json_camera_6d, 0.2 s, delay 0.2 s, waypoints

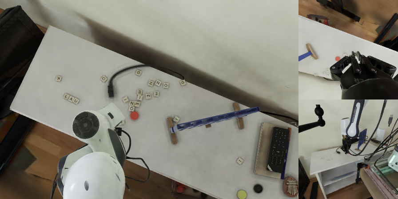R -155 114 1174, 2 14 99, -100 -5 2, 17. Camera 1266, 0 -14 -99
{"arm": {"position": [-0.155, 0.114, 1.174], "rotation": [-0.056, 0.989, -0.134, -0.998, -0.053, 0.022], "gripper": 0.017}}

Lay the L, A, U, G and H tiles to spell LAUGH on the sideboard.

{"arm": {"position": [-0.182, 0.074, 1.194], "rotation": [0.458, 0.880, -0.126, -0.889, 0.454, -0.056], "gripper": 0.000}}
